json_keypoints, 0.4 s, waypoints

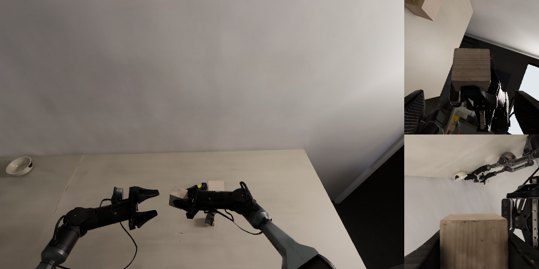R 283 20 297, 20 93 -30, -87 30 38, 49. L 253 104 325, 39 -86 -32, 36 -17 92, 86. Camera -42 -63 950, 70 0 -71, -1 -100 -1
{"right": {"points": [259.8, -92.3, 333.0, 313.6, 9.4, 284.3, 253.1, 30.4, 310.4]}, "left": {"points": [205.8, 208.1, 363.2, 272.0, 95.4, 373.8, 233.9, 113.5, 276.8]}}

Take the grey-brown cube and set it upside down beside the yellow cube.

{"right": {"points": [259.7, -91.5, 335.3, 293.1, 17.7, 296.3, 270.8, 25.1, 306.4]}, "left": {"points": [237.2, 141.7, 345.1, 304.1, 29.6, 356.3, 266.1, 46.6, 259.6]}}
